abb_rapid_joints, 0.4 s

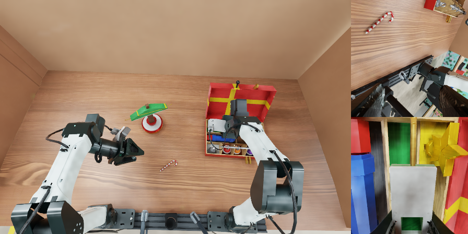R joints 1 103 69 -36 -2 -88, 398 -241 71, 34 6 -94, 94 -4 34, 27. L joints 5 84 63 -81 52 -1, 218 134 202, -4 -78 -62, 23 -61 76, 46. Camera 54 -19 862, 45 2 -89, 3 -100 -1
T_ROB_R: MoveAbsJ [1.4,103.1,68.6,-35.6,-2.1,-88.2], vmax, fine, tool0;
T_ROB_R: g_MoveTo 26.9;
T_ROB_L: MoveAbsJ [4.6,84.2,62.9,-80.7,52.4,-0.5], vmax, fine, tool0;
T_ROB_L: g_MoveTo 45.6;

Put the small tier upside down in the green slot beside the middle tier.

T_ROB_R: MoveAbsJ [1.4,103.1,68.5,-37.7,-2.1,-88.2], vmax, fine, tool0;
T_ROB_R: g_MoveTo 0.0;
T_ROB_L: g_MoveTo 46.3;
